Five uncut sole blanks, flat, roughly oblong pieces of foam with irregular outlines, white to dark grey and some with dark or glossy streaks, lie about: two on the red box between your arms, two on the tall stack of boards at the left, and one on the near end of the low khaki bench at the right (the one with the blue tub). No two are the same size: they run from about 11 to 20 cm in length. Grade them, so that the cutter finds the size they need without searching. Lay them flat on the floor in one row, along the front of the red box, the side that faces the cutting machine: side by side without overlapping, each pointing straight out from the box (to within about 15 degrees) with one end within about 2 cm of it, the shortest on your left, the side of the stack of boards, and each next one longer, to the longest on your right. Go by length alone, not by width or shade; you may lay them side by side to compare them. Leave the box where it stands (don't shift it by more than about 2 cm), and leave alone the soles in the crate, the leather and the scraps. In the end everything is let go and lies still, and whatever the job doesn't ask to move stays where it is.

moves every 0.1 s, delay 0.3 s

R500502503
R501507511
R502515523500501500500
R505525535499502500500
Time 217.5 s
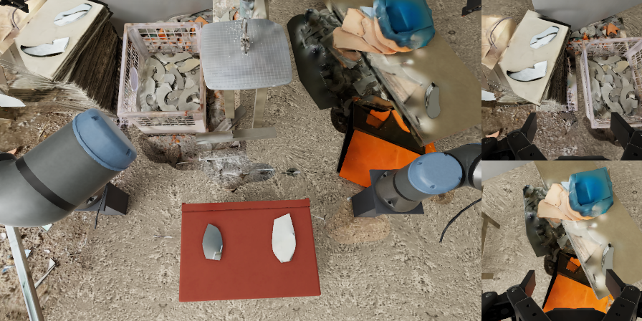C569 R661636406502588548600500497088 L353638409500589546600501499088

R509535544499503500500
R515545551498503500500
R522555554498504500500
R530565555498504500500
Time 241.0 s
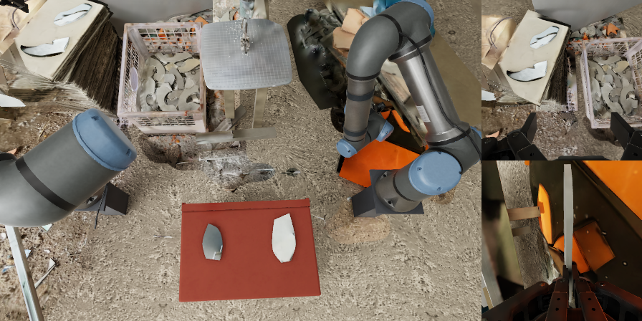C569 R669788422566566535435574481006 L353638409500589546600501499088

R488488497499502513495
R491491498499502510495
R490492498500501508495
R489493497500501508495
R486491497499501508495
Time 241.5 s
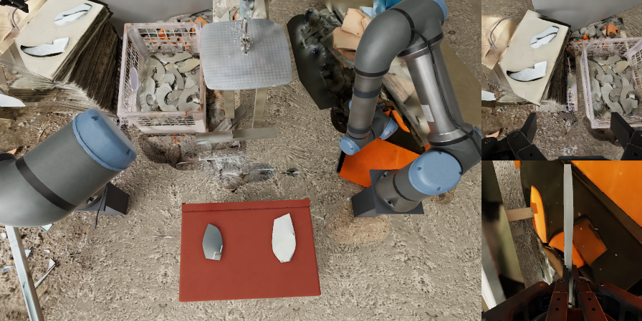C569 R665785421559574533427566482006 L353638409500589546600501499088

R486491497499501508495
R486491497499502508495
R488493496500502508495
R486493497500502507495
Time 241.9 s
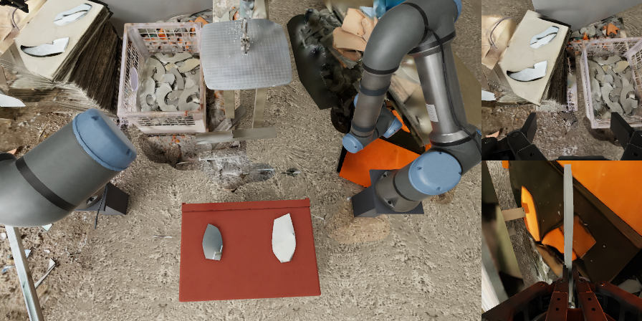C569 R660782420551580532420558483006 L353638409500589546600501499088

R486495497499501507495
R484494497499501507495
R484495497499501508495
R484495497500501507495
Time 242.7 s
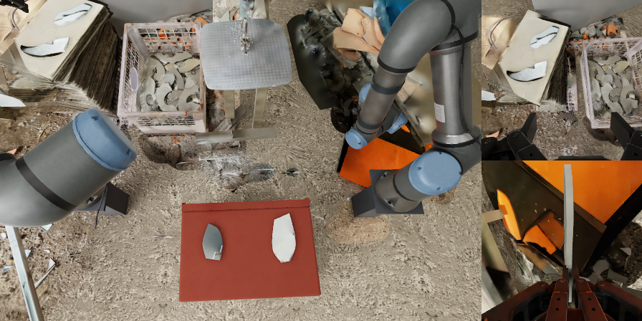C569 R650778418537588530411542485006 L353638409500589546600501499088

R483497497499501507495
R483497497500501507495
R483497498500501507495
R483498497500501507495
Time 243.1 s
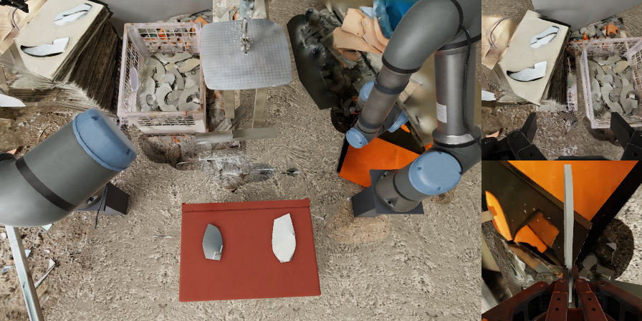C569 R646777417531591529408536486006 L353638409500589546600501499088

R486498498499501506495
R485498498499501506495
R485499498499501506495
R483500497500501507495
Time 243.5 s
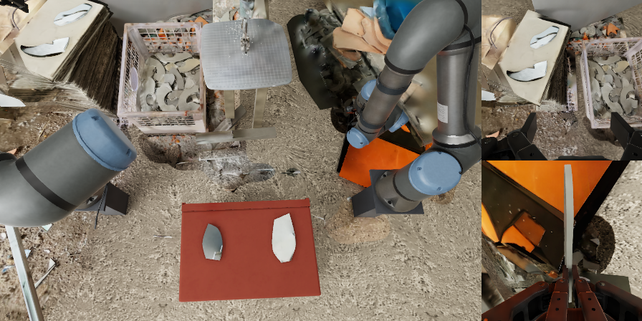C569 R640776416523593528405528488006 L353638409500589546600501499088

R483500497500501507495
R483500497500501507495
R483500497499501507495
R484500498499501506495
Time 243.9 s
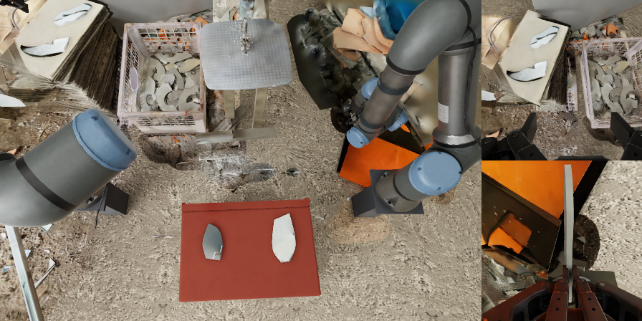C569 R634776416516595528403520489006 L353638409500589546600501499088

R484501497499501506495
R483501498500501506495
R483502498500501507495
R484502497499501507495
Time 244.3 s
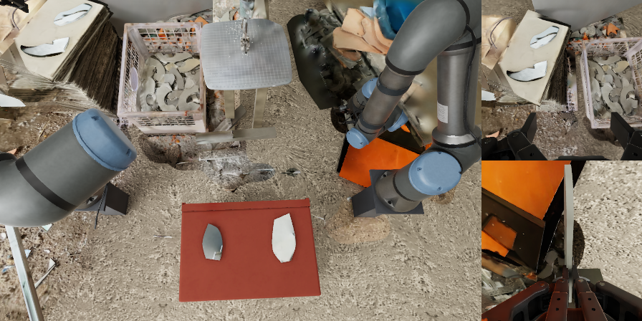C569 R628776415509596527401512490006 L353638409500589546600501499088

R484503497499501507495
R483502498499501507495
R484503498500501506495
R484503498500501506495
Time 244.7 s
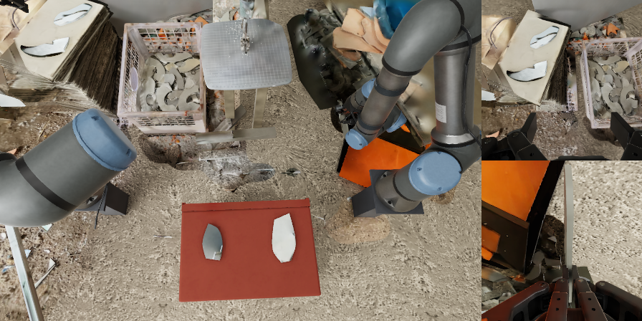C569 R622776414501596526400503491006 L353638409500589546600501499088

R484504497500501506495
R484504497499502507495
R483504498499502507495
R483505498499501507495
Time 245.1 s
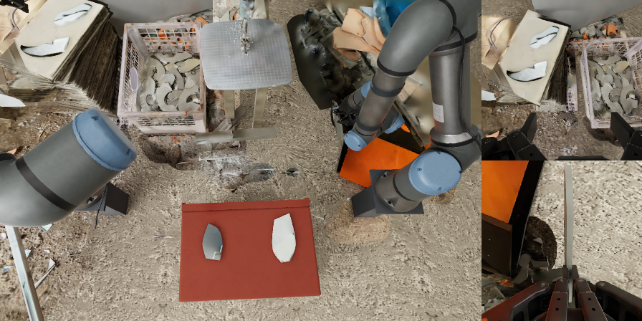C569 R616777414493596526400495492006 L353638409500589546600501499088

R483505498499501507495
R486505498499501506495
R486505498500501506495
R486506498500501506495
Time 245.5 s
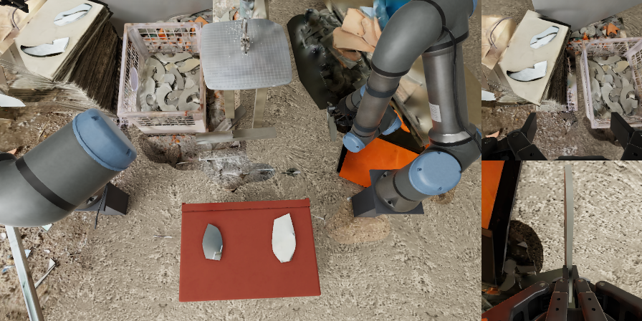C569 R610778413485595526401486494006 L353638409500589546600501499088

R484507497500501507495
R484507498499501508495
R484507497499501508495
R484507498499501507495
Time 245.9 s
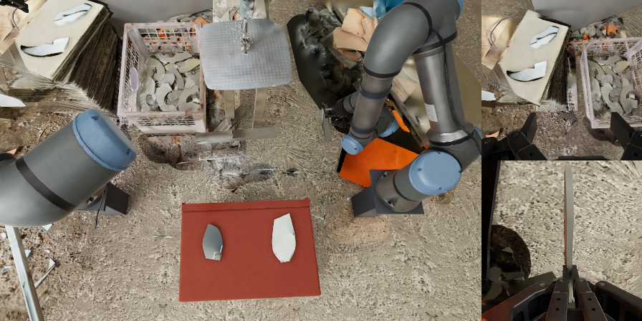C569 R605780412478594526402479495006 L353638409500589546600501499088

R489505498499501505495
R489506499499501505495
R489507499499501507495
R486510498500502508495
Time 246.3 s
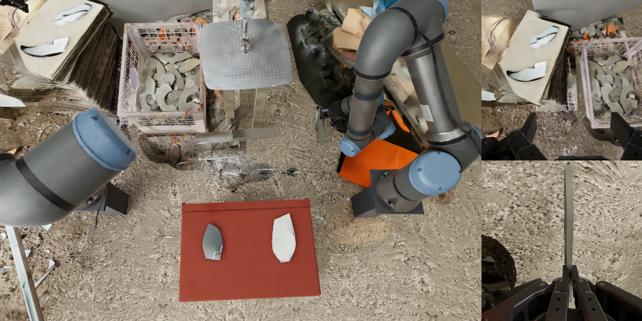C569 R599782412470592526405470497006 L353638409500589546600501499088

R486510498500501508495
R486510498499501508495
R487508498499501507495
R489509498499502508495
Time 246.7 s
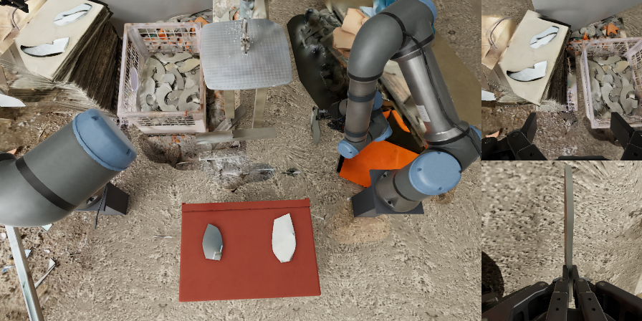C569 R595785411462589526408462498006 L353638409500589546600501499088

R489510498499502509495
R490511499499502510495
R491510499499502509495
R492509499499501508495
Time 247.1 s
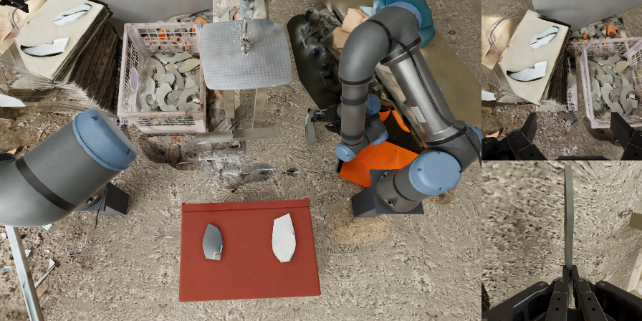C569 R590788411454585526412453500006 L353638409500589546600501499088

R494508499499501508495
R495508499499501508495
R496508500500502508495
R496507500500501507495
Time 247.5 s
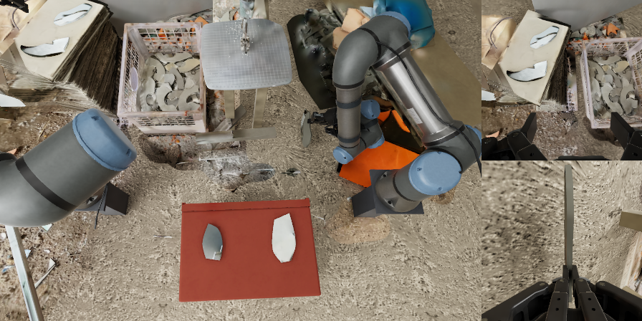C569 R587791411445579526418443502006 L353638409500589546600501499088

R496506500499501507495
R497506499499501506495
R497506499499501505495
R498505499500501505495
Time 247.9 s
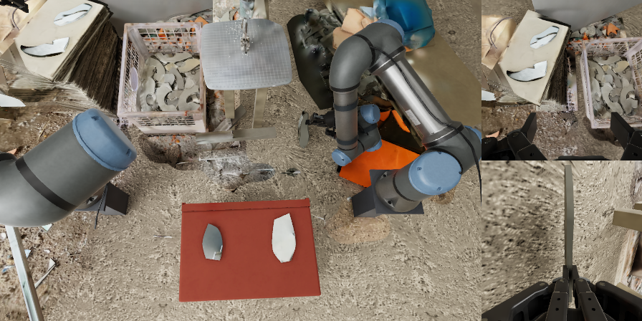C569 R585793411438574527424435503006 L353638409500589546600501499088

R498504500499501506495
R499504500499501507495
R499504500499501506495
R499504500500501506495
